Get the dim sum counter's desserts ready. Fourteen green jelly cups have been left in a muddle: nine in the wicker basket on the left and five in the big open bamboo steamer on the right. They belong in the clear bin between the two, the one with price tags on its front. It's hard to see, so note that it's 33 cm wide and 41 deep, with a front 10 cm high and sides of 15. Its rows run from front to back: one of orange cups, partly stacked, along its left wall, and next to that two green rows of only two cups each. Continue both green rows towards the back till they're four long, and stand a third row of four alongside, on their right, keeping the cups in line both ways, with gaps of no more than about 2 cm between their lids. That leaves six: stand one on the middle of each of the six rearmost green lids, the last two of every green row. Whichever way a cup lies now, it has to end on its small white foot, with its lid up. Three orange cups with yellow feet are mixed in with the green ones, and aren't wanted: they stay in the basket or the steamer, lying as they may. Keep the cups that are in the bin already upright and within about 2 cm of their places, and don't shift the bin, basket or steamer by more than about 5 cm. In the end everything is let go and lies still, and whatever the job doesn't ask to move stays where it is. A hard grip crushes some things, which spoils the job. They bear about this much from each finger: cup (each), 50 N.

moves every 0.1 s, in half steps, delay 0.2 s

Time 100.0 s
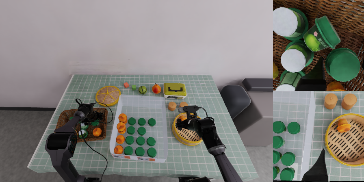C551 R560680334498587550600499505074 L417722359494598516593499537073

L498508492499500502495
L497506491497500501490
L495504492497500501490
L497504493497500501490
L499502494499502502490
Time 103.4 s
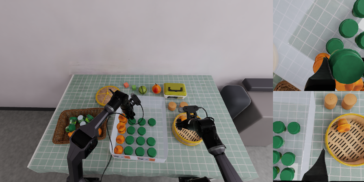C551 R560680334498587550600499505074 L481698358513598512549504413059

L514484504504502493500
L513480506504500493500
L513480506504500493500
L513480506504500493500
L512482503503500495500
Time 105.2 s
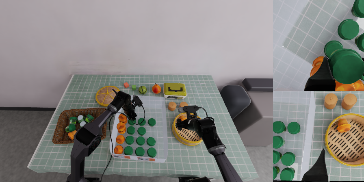C551 R560680334498587550600499505074 L483702358513599509547502412059

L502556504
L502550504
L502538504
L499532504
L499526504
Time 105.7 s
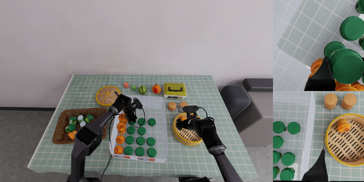C551 R560680334498587550600499505074 L483709358513599508548501412059

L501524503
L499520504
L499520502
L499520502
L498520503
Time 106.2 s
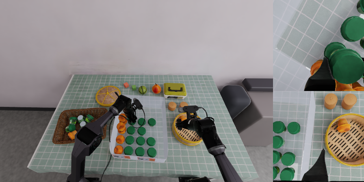C551 R560680334498587550600499505074 L484710358513599508548501412059

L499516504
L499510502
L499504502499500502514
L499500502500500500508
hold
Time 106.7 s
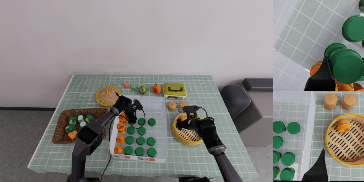C551 R560680334498587550600499505074 L484712358513599508547501412059

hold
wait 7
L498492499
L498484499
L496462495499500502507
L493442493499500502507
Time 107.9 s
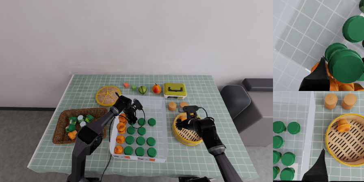C551 R560680334498587550600499505074 L484712359513599508547501412067

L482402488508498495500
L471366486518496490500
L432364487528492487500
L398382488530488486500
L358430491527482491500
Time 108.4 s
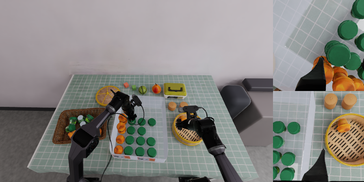C551 R560680334498587550600499505074 L482696358517597514548505412073

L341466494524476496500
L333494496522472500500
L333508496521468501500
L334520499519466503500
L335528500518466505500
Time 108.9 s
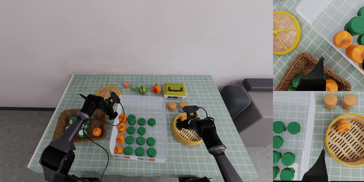C551 R560680334498587550600499505074 L452684357517593533561516423073

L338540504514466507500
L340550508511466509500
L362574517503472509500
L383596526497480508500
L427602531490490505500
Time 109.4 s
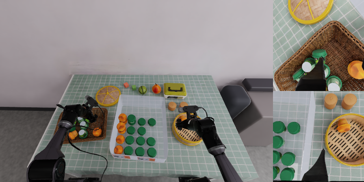C551 R560680334498587550600499505074 L417692357503590544578525442073

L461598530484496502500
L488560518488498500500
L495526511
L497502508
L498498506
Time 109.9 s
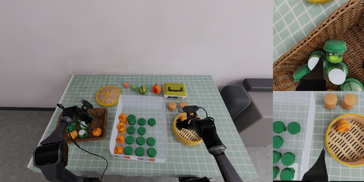C551 R560680334498587550600499505074 L405709361499593536581523445073

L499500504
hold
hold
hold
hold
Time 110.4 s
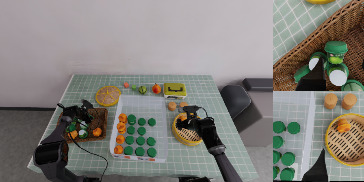C551 R560680334498587550600499505074 L405709362498593537581523446073

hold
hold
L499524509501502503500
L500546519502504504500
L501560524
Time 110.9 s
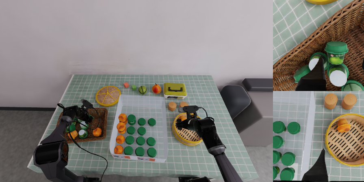C551 R560680334498587550600499505074 L405709362498593537581523446073

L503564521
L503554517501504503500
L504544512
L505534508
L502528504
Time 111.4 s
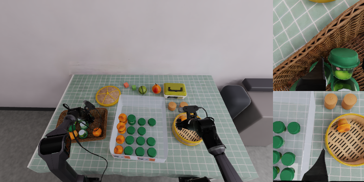C551 R560680334498587550600499505074 L404720368497592539580525446073

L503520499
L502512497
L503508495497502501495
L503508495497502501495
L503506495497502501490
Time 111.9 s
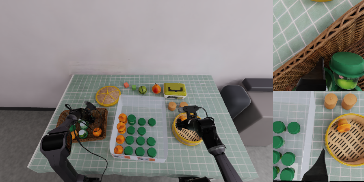C551 R560680334498587550600499505074 L404724369497592540580526446072

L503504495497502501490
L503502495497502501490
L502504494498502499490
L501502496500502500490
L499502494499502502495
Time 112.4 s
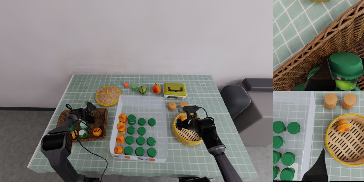C551 R560680334498587550600499505074 L405724369497592539580526445058

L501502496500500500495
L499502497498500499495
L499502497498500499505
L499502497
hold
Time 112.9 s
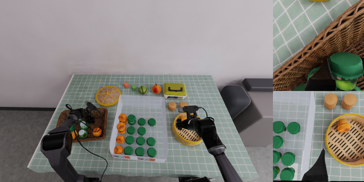C551 R560680334498587550600499505074 L405724369497592539579526445058

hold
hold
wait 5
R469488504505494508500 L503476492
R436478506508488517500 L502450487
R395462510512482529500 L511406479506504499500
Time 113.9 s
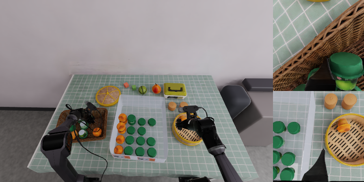C551 R560680334498587550600499505074 L405724369497592539579526444058

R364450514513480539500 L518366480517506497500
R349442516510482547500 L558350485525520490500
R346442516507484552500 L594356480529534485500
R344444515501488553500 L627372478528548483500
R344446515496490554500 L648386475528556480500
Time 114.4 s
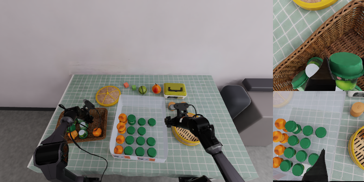C551 R538672336474581553596520518074 L410707362504591541577523440058

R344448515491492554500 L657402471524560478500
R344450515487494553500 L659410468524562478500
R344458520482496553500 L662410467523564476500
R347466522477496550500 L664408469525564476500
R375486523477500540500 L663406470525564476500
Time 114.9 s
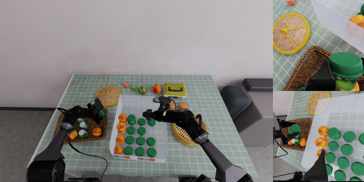C551 R506663339443568546582553522074 L440689356535582544552522417058

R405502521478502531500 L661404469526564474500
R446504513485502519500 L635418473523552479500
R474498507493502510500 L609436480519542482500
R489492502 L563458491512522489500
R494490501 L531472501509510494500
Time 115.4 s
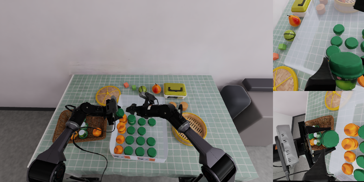C551 R485663343430561537569572513074 L471674348565569532517527405058

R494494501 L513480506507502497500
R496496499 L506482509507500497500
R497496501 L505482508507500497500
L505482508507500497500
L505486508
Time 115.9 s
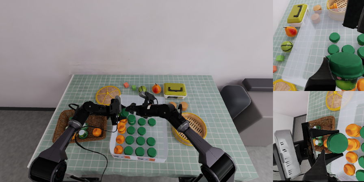C551 R485662343429560537568572512074 L476672347569567528511529405058

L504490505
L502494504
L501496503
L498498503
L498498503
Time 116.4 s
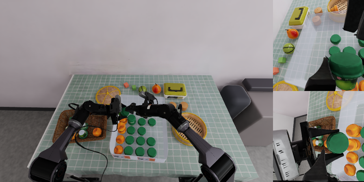C551 R485662343429560537568573512074 L477671348570566529510531405058

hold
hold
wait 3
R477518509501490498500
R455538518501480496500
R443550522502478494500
